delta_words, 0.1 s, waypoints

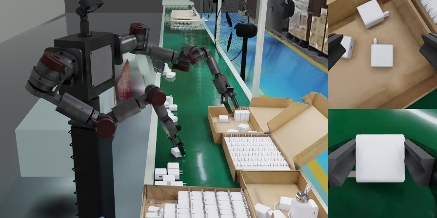R 78 828 1683, 38 91 17, 41 1 -91, 48. L 373 713 1915, 43 86 -25, -50 0 -86, 81. Camera 857, 0 34 94, 100 0 0

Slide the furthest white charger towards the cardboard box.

R left 2 down 7 ccw 1 close 45 L left 1 down 3 away 1 tipaway 0 open 2
